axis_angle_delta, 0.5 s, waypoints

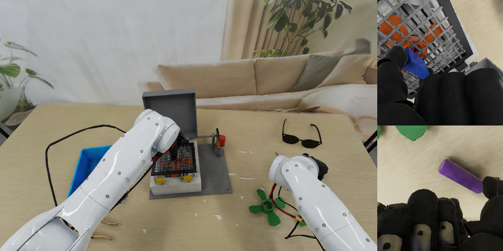R 463 -379 45, 29 8 -95, -28 96 0, 39, tips -23 -105 223, -16 -165 199, -1 -115 125, 6 -114 112, 16 -123 108. L 508 69 119, -29 -10 -95, 95 7 -30, 31, tips -9 123 209, 3 160 193, 0 121 121, 2 119 99, 18 123 95. Camera 87 -23 721, 68 5 -74, 1 -100 -5

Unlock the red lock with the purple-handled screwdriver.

right position: 0.0 0.0 0.0; rotation: 0.01 0.07 1.00 0.8; gripper: 4.2; thumb: 0.1 0.0 0.0; index: 0.0 0.0 0.0; ring: 0.0 0.0 0.0
left position: -1.3 -0.2 3.5; rotation: -0.19 -0.98 0.00 0.4; gripper: 1.7; thumb: 0.0 0.0 0.0; index: 0.0 0.0 0.0; middle: 0.0 0.0 0.0
